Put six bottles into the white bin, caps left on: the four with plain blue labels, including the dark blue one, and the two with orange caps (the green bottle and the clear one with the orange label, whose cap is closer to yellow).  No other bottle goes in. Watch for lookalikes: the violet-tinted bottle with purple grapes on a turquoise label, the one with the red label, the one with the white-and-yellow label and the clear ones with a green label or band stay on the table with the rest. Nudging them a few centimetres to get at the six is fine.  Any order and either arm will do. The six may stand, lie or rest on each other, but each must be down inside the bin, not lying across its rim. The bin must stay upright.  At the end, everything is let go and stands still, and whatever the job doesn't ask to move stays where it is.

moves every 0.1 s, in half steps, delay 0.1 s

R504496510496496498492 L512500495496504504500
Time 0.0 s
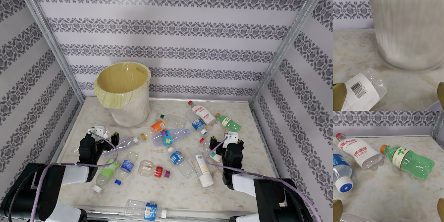C550 R580691356521531593598494480093 L430691366508531595600502491093

R509490520492494496492 L523498489492508508500
R516482537484486493495 L547496478485514515500
R523468557479478489500 L569486469483522521500
R529468567471468487500 L580478458479526529500
R527486565461458484500 L582478454476528533500
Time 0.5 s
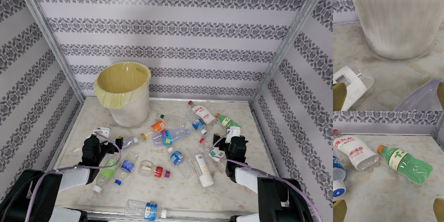C550 R586686363518537591598489485085 L440692361515541590598508480093

R525512557451452484500 L579480446472530537500
R520532547443448485500 L577486438468530540500
R520540535441444487500 L572492426464532542500
R519538529443442487500 L572494416462534544500
R521538519445442489500 L569494404462536548500
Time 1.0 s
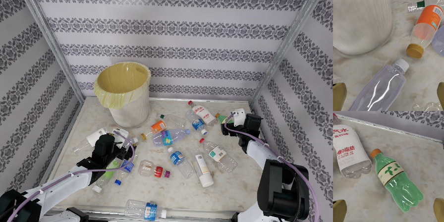C550 R595685376504557582597478510085 L457688350525558578588520457093

R521538513447442491500 L567490397462538550500
R518538505450444494500 L566494385461542554500
R518538499452444496500 L564498375461544558500
R513536489458448500500 L561514365459546564488
R509536482462452502500 L557530357457548570488
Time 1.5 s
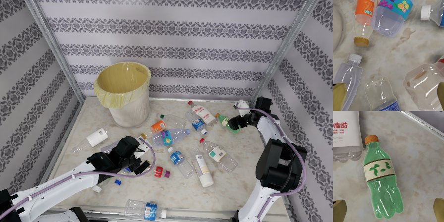C550 R606688386489578562586476545085 L480685327528581552558529424088

R501532476466460504500 L547532354460548574482
R497528476472464505500 L543526356464548572488
R491522476476472507500 L537520356468546572482
R491518476480478507500 L531518356469544570488
R489514477484484509500 L521518365473538565493
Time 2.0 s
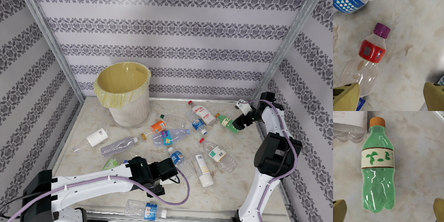C550 R609691386482585549576481562085 L498690299507596526512525404060

R489510479488490509500 L510516373475534561500
R489510483493492510500 L497512392479528555500
R489508487495494510500 L491506408482524549500
R491508488495496510500 L480502429486516541500
R489508489495496510500 L475498445488512535500
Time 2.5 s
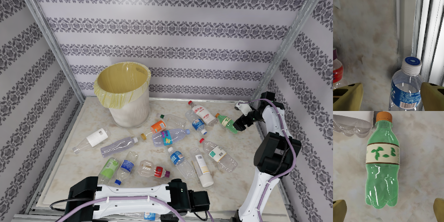C550 R609691385480586546574482565085 L507694280489598518487516402059

R492508492494498508500 L468496466491506528500
R494506496496498506500 L467494480493504522500
R496502498 L467492488495502520500
L469492490495502518500
L471492489495502516500
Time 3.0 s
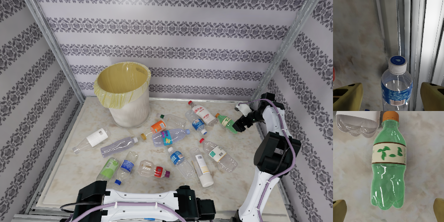C550 R607692384476587543573487567085 L506694276483597516483513402059

R502496502 L473494489495502516500
R502496502 L474496491497502514500
L478496493497502512500
L482498495498500510500
L490498497498500506500
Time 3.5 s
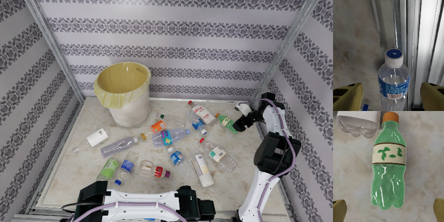C550 R607692384476587544573487567085 L504693275478597514481510402059

L496500498
hold
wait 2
L500520502502498500500
L498540502502494500500
L494572506502494500500
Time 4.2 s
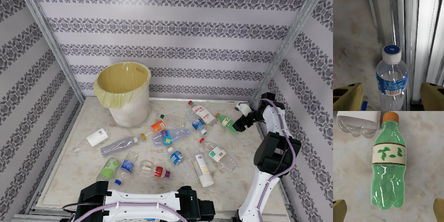C550 R607692384476587544573487567085 L502694275476596513481509402059

L496598508502494498500
L505600512502494494500
L515592513503494490500
L519570513503494488500
L519558513503494488500
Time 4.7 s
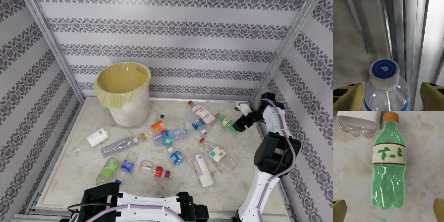C550 R607692384476587544573487567085 L499709275472595513481508402059

L515538511503494488500
L511526511502494490500
L509518512502494492500
L507514512502494494500
L505514512502494494500
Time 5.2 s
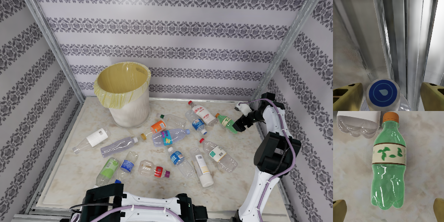C550 R607692384476587544573487567085 L501712275474596513481508402059

L505514512502494496500
L502512510502496496460
L502506506502496498460
L500504502502498498467
L500502502502498500478
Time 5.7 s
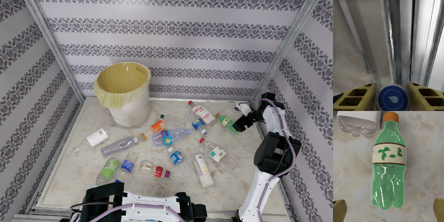C550 R607692384476587544573487567085 L501713276476596513483509402029

L500502502502500500478
L500502502502500500478
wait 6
R498516502500502500500 L502478498
R498530504500506500500 L504456496
R494558508498508500500 L504410508504500496490
R495574516500510498500 L505366522508500494490
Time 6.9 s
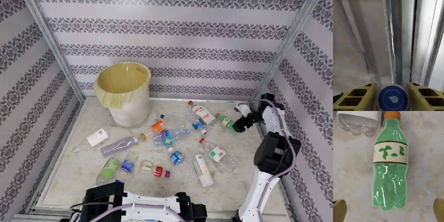C550 R607694383475587543574488566085 L501713276476596513484509402029

R497576526502510498500 L495330558515500487490
R499580530504506498500 L481306595523498483490
R496578532504504498500 L462304622529500483490
R491578526 L453312633533502482490
R489566523 L448324631535506484490
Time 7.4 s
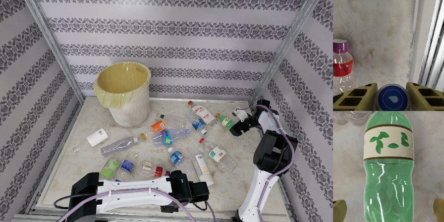C550 R608707385477587543577489563085 L504686293489597523493522403029

R489552523 L446328631537508484490
R489538519 L448326631541508482490
R489530515 L446324631543506480490
R489526511 L444322627547506480490
R486526509 L444322625549504480490
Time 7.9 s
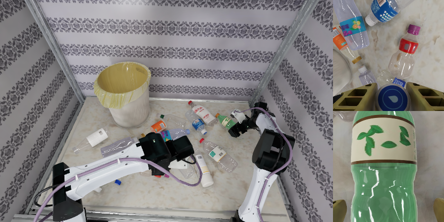C550 R609710387478587544577487563085 L497661321500590543501543410029

R486528507 L444320623551504477490
R486528507 L446318623553502477490
R488524505498500500460 L448314625557502473490
R494516502498500500460 L452308627561502471490
R500506502500500500460 L454314630563500471490
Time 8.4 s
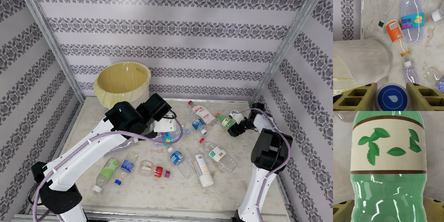C550 R607713388478587544577488563061 L487639345507579561510561421029

R500502498500500500460 L458318632565498471490
R502484494500500500460 L465336642563498469490
R502464490500500500460 L469352648558498467490
R493428480500498502490 L468374658556496461490
R485390473502496504490 L468384662554496455490
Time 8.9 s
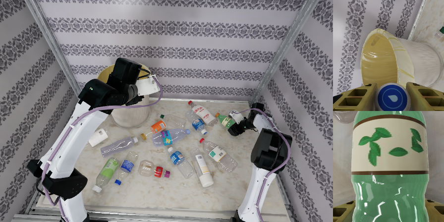C550 R607713388478587544577487563054 L473615377509553584530579447029

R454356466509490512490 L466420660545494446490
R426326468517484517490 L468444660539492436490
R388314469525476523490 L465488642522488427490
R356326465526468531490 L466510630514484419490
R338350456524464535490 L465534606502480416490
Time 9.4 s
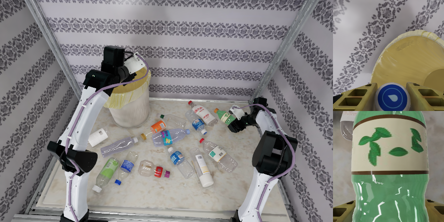C550 R598696384472584547574488567055 L462622407510545589557571458029

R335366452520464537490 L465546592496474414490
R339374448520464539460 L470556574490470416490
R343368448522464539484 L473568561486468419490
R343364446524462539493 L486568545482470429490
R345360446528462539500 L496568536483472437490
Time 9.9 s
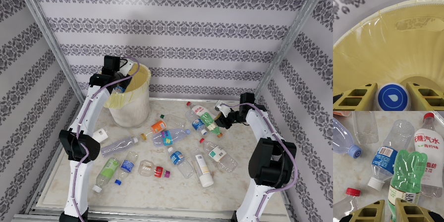C550 R565679377445571543557495582004 L451650423510558581591527469029

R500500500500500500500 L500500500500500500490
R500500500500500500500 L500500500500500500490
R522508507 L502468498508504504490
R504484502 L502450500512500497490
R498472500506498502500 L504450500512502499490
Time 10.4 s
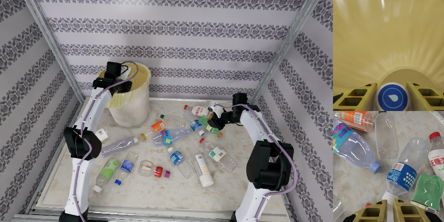C550 R560680375441570540554497584004 L451661424510564576594519472029

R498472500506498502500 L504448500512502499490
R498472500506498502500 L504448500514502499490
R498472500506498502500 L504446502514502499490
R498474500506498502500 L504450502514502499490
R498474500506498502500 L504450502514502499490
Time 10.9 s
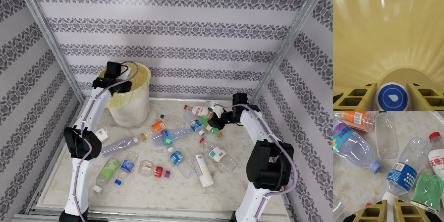C550 R560679375441570541554497584004 L451661424510565576594519472029

R498474498506498502500 L504456502512502499490
R498476498 L504458502512502499490
R498482496 L504460502512502497490
R498484496 L502468500508500500490
R500488496 L502478498
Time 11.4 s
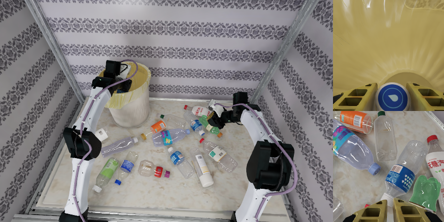C550 R559677376441569542554495584004 L451656425511561578594519472029

R500494496 L500492498
hold
L498504500
L500506500
L500504498
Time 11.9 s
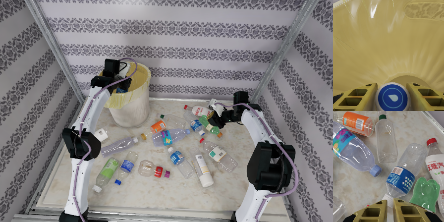C550 R559676376440568542554495584004 L451654425511559580594520473029

L498512498
L498514498
L498512498
R516518505494510494540 L500522502494496490490
R533532512490518491540 L500532506491492478490
R559560523479534483540 L504548508484490469490
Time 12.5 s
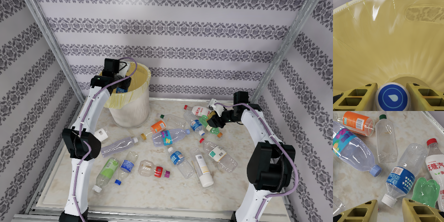C550 R559676376440568542554495584043 L451654425511559580595518474029

R586586534471550475532 L508564510482488465490
R598600539469556474522 L506562510483492471490
R598610541469558474507 L505564512483496479490
R582600538473548477500 L503562512485498487490
R568582535481542481500 L500562510486500491490
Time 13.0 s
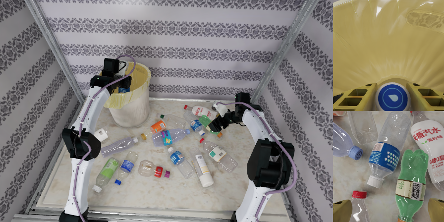C550 R570685378458580543570499571074 L452653425514559580597506479029

R552558531489530485500 L500564508486500493490
R539544526493522488500 L500564508486500493490
R531540524496516490500 L498562508486500495520
R527538525496514492500 L500554508488500497520
R525540523496512494500 L500534504492500498517
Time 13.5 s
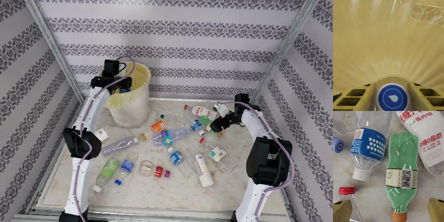C550 R574689379466584543577499564074 L452660426516562577598502479047

R525540523496512494500 L502508498
R521538517496510494500 L502484496
R515522511498506496500 L502480496
R506504508 L500460490506500500500
R502496506 L497440484510500500500
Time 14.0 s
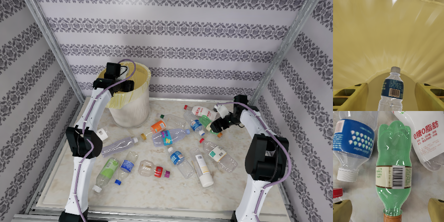C550 R577694381471586542580498560074 L452664426516565575598501479048

R500494502 L494400466514500499500
L489360448518500499500
L484328415516498499500
L476320387512498499500
L471362357496496502500
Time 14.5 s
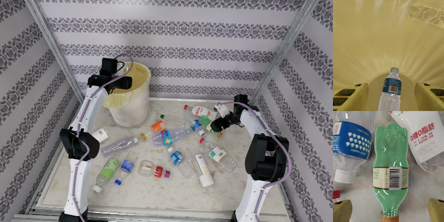C550 R577694382471586543580497559074 L451646418516561578598501479048

L466414341482496505500
L469472359472496505500
L472506383470496507500
L480518427476496505500
L486516457484496505500
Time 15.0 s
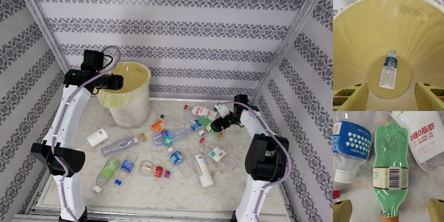C550 R577694382471586543580497559074 L447635395515569571598500480048

L491502474494496502500
L491494482
L491490484
L491482484
L493482484
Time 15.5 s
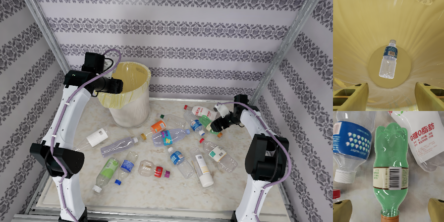C550 R577694382471586543580497559074 L446638393514572568598499480048

L493484488
L496490494
hold
L496506502
L498508502
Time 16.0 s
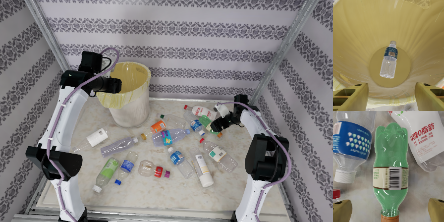C550 R577694382471586543580497559074 L446635391514571570598500481048

L498506502
L500504502
hold
hold
R494518506498502500507
R489536517498504500507
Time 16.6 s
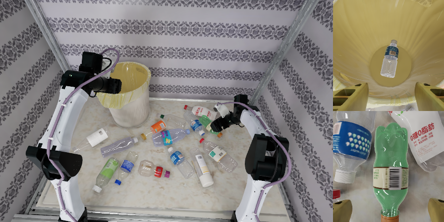C550 R577694382471586543580497559078 L446635391513571569598500481048

R485566523
R485596529
R483610527
R481614521496504498500
R483592519
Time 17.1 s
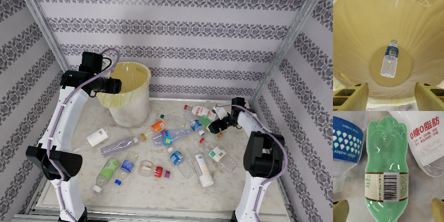C550 R577705384471586542581499559081 L446635391513571569598500481048

R485572519
R491552512
R492544508
R492540502
R492542500496502496500
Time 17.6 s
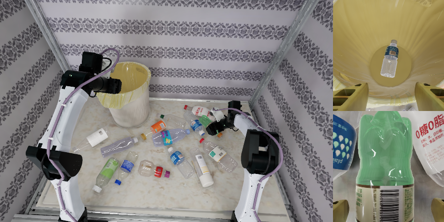C550 R576708387471585544581498558081 L446635391513571569598500481048

R492544498494502496500
R492542498494502496500
R494538496494502496460 L500504502
R496524496496502496460 L500504502
R502508500500502498460 L500504502
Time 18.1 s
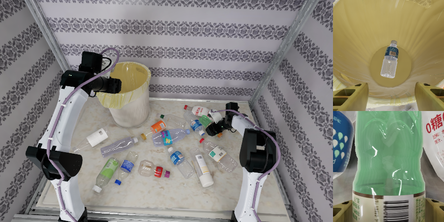C550 R574713386472586542581498558056 L446635391513571570598500481048

R502502500500502498460 L500504502
R502502500500502500460 L500504502
R502502498500500500460 L500504502
L500504502
L500504502
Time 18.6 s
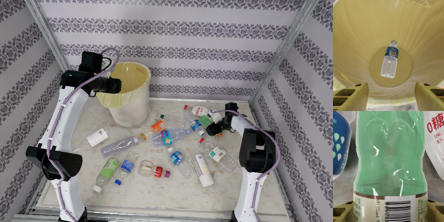C550 R574713387472586543582498557056 L446635391513571570598500481048

R504482494 L500504502
R507464490 L500504502
R507438484 L500504502
R507414478498502502490
R490380466493508510490
R472352461489516521490
R438332459480530535490
R406326455470540548490
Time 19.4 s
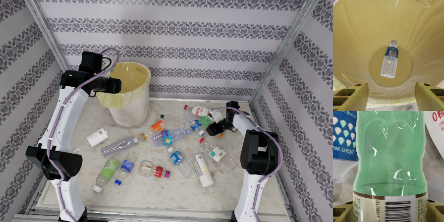C550 R573704381472589537586507550056 L446635391513571570598500481048

R373342446459546558490 L514498491502508504500
R359362437449548565490 L525492483506516506500
R360376431441550567490 L552486459515530511500
R364378433439552565490 L575462438527542515500
R367376437437552563490 L604432417545558516500
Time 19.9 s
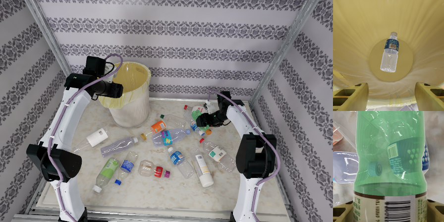C550 R549688374454586522589543517056 L448642388514574566597504474048

R367376441435550561490 L619434406551568516500
R369376442433548561490 L621446406557572515515
R373380444431546559490 L624452410563576515515
R379384446429542558490 L629458405569578513523
R383386450427538556490 L633458401573580510516
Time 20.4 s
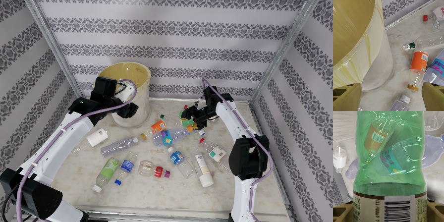C550 R525674367435575509571565472056 L470645368535563569575524439069

R396390455430532552490 L626456408572574504523
R406400459432526547490 L618452416572568500516
R424416466440520539490 L601448431566558497508
R436428469446516535490 L589448440560550495500
R453438472457510528490 L568442455552538491500
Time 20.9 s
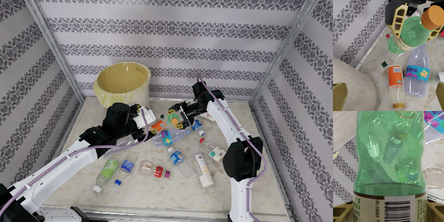C550 R508661363421561500549563439056 L490650352559548565544548424091

R463442476465506524490 L554442461544530490500
R475448481479502519490 L533440470533520488500
R483454485487500517490 L521440477525516489500
R489460483491498514490 L511442479521512489500
R489462485495496514490 L509446480517510489500
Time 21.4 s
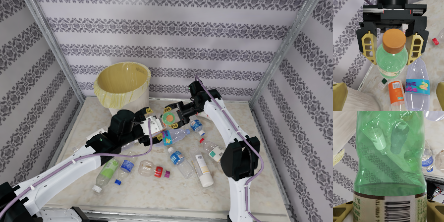C550 R505659362418557496542556429056 L496649350565541564537557426091

R489462485497496512490 L507450480515510489500
R491462484497494512490 L507452480513508489500
R491466486498494510490 L507460482512508491500
R493472488498496508490 L505476488508506494500
R498488490 L504496494
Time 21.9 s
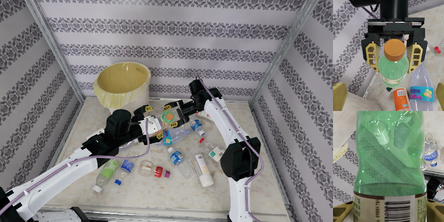C550 R504654361415552495540558429056 L497642348569532564537560429091

R500498494 L502508498
L500508500
hold
hold
hold
